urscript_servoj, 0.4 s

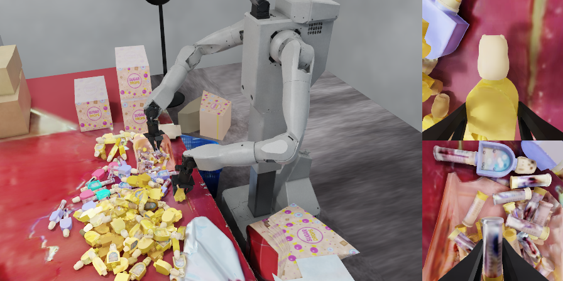R joints -60 -30 89 70 -10 -26 55, 624 -60 114, -2 26 -97, 99 12 1, 20. L joints 24 42 -50 -83 -32 27 55, 574 252 49, 26 -5 -96, -96 2 -26, 52. Torso joints -207. Base. Camera 838 1605 1298, -25 -79 -56, -95 30 0
servoj([-1.0543, -0.5257, 1.5613, 1.2197, -0.1660, -0.4572, 0.9635]) # right
rq_move(198) # right
servoj([0.4185, 0.7294, -0.8700, -1.4520, -0.5598, 0.4699, 0.9593]) # left
rq_move(106) # left
set_torso([-0.207])
set_base([0.000, 0.000, 0.0000])

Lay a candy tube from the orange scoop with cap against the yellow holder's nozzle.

servoj([-1.0540, -0.5263, 1.5613, 1.2197, -0.1672, -0.4594, 0.9648]) # right
rq_move(212) # right
servoj([0.3974, 0.7311, -0.8569, -1.4897, -0.5598, 0.5432, 0.9591]) # left
rq_move(119) # left
set_base([0.000, 0.000, 0.0001])
